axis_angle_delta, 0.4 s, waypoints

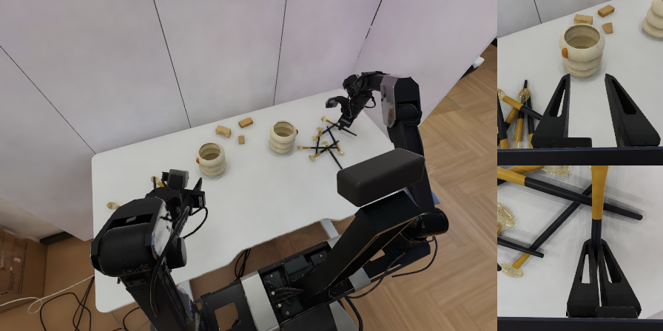R 468 -433 32, 10 9 -99, 58 -82 -2, 7. L 346 210 187, 82 -46 -34, -49 -87 0, 36. Camera -44 193 802, 51 -21 -83, -37 -93 0

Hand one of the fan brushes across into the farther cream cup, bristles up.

right position: 0.4 -0.2 2.5; rotation: -0.25 -0.97 -0.06 1.5; gripper: 0.0
left gripper: 3.6
